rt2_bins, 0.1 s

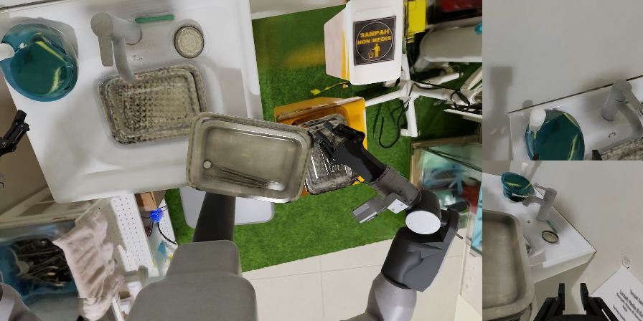R 358 -305 176, 67 69 -27, 73 -55 40, 20. L 464 324 215, 77 -21 -61, -25 -97 1, 70. Camera 508 -149 747, -33 4 -94, -10 -99 -1

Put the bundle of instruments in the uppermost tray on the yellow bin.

0 132 144 128 113 110 138 185 128 128 128 128 128 128 0
